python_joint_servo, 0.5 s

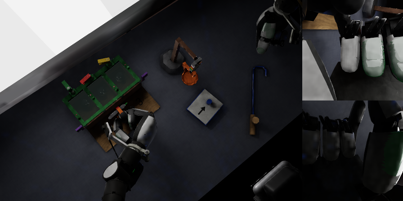R joints -51 -70 131 60 -73 -45, 382 -367 89, -15 94 -30, -12 28 95, 11, tips 30 92 68, 32 55 71, 19 75 5, 35 73 -7, 50 72 -24. L joints 44 -68 71 52 -30 96, 492 110 56, 49 2 -87, 3 -100 0, 30, tips 38 -106 66, 38 -50 69, 19 -76 8, 34 -74 -5, 46 -74 -24. Camera 274 178 1218, 17 -14 -97, -62 -78 0
right.servo_j([-0.888, -1.215, 2.284, 1.043, -1.268, -0.789])
right.gripper.move(0.011)
right.move_thumb(0.030, 0.092, 0.068)
right.move_index(0.032, 0.055, 0.071)
right.move_middle(0.019, 0.075, 0.005)
right.move_ring(0.035, 0.073, -0.007)
right.move_little(0.050, 0.072, -0.024)
left.servo_j([0.760, -1.180, 1.231, 0.901, -0.525, 1.671])
left.gripper.move(0.030)
left.move_thumb(0.038, -0.106, 0.066)
left.move_index(0.038, -0.050, 0.069)
left.move_middle(0.019, -0.076, 0.008)
left.move_ring(0.034, -0.074, -0.005)
left.move_little(0.046, -0.074, -0.024)

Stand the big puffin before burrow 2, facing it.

right.gripper.move(0.016)
right.move_index(0.032, 0.056, 0.071)
left.servo_j([0.783, -1.206, 1.220, 0.744, -0.498, 1.813])
left.gripper.move(0.000)
